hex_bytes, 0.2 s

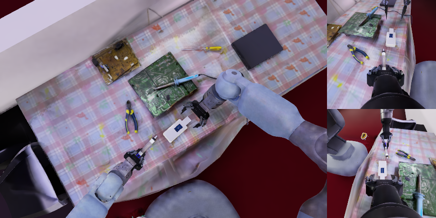R 117 999 75, -39 85 -35, -66 0 75, 78. L -86 1074 -62, 34 86 38, 74 1 -67, 19. Camera 1089, 1 99 13, 100 -1 0

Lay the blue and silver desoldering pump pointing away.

7AB82F7C879481186F2C38488017698067F97F8FFF
